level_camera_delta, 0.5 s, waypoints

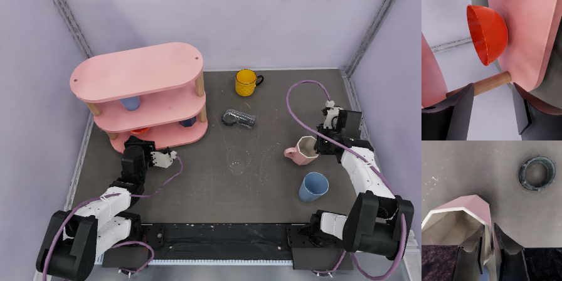R 350 858 454, -4 79 62, 100 6 -2, 10. L -306 854 474, -5 41 91, 2 91 -41, 48. Camera 960, -3 87 49, 100 4 0

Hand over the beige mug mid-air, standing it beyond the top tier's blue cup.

R500490498503500500522 L485504542498503500499
